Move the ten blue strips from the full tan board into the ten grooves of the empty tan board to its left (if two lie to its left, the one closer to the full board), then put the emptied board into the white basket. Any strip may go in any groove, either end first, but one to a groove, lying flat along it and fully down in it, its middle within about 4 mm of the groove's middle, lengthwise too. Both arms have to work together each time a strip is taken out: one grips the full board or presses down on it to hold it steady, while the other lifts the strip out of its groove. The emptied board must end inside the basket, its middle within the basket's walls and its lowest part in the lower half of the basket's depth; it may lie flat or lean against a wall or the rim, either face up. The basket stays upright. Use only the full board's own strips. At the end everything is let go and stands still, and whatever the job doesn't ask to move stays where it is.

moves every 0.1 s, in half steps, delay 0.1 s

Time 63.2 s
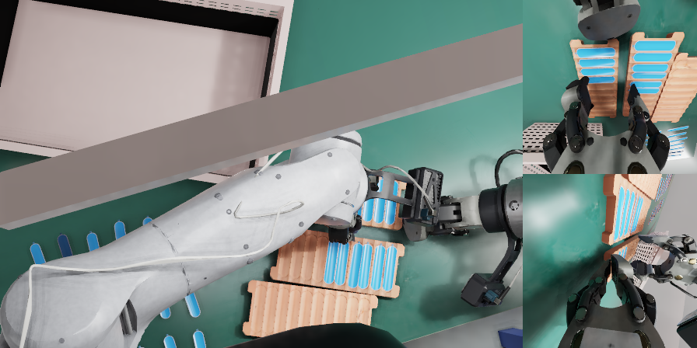C581 R548793280419558494442419496000e626700234 L533790284523597496486499401062e457700245

L506500513
L506502515
L506502515
L506502515502498500500
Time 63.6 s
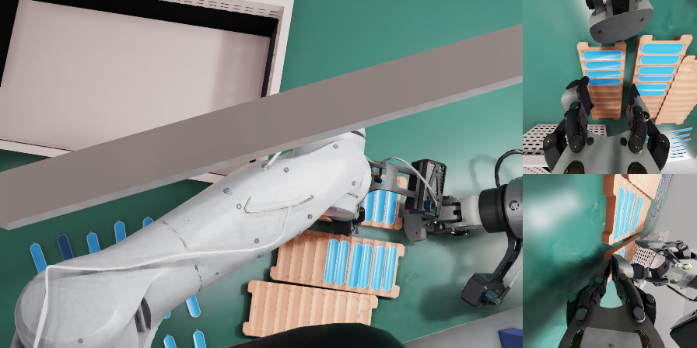C581 R548793280419558494442419496000e626700234 L534790286523597496486499401062e461700245

L508502515
L506500511
L503498506
L501498504
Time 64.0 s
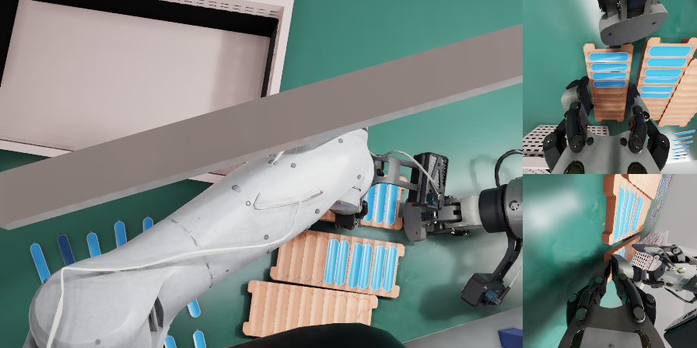C581 R548793280419558494442419496000e626700234 L535791288523597496487499401062e463699244

L503498504
L503498504
L502498502
hold
